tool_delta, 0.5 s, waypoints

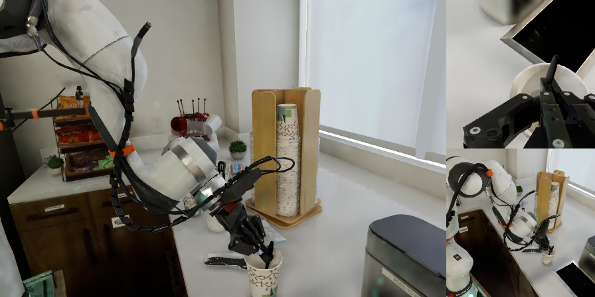R 76 412 507, 62 70 -34, -51 3 -86, 4. Camera 527, -2 28 96, 100 6 0

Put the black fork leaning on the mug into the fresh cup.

R500500499500500500523
